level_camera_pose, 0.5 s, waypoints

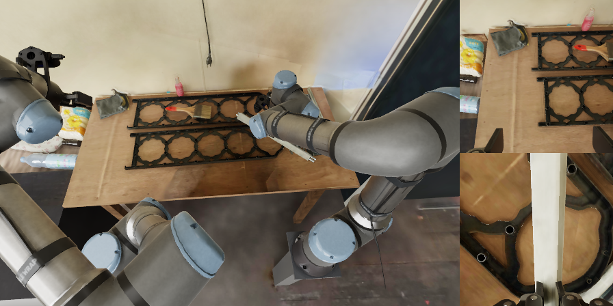R 174 885 648, 0 100 0, 63 0 78, 14. L -461 541 502, -4 88 48, 100 2 6, 88. Camera 973, -1 85 53, 100 2 0
R543721412500600500563500578014 L385635375496588548600502506088

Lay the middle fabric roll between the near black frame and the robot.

R522728373500600500493500600000
